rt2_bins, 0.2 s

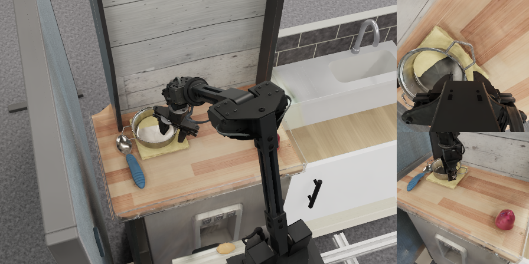R 336 87 35, 11 9 -99, -67 -73 -14, 29. Camera -283 225 897, 56 -18 -81, -30 -96 0

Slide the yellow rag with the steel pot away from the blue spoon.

0 128 128 128 128 128 128 104
